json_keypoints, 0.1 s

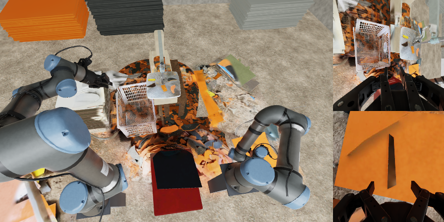R 184 -753 -462, 10 -27 -96, -95 -32 -1, 88. L 576 281 195, 22 -52 -83, 1 -85 53, 31. Camera -74 17 934, 50 -6 -86, -13 -99 0
{"right": {"points": [172.0, -719.9, -347.4, 235.0, -735.6, -461.7, 133.0, -769.6, -462.7]}, "left": {"points": [548.8, 343.2, 294.2, 576.0, 259.9, 208.4, 575.6, 302.9, 181.6]}}

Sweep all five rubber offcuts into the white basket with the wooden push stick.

{"right": {"points": [169.4, -718.8, -349.2, 232.3, -734.4, -463.6, 130.2, -768.2, -464.6]}, "left": {"points": [548.7, 343.3, 294.1, 576.0, 259.8, 208.4, 575.7, 302.9, 181.4]}}
